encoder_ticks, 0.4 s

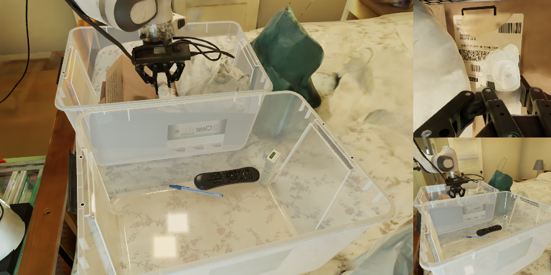R joints 21 11 19 -127 -6 137 -47, 414 348 107, 0 -3 -100, -100 -5 0, 31. Camera 458 -385 670, 8 68 -73, 99 -11 0
2293,2170,2263,598,1978,3603,1512,31

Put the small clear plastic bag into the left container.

2293,2170,2264,600,1978,3601,1512,50
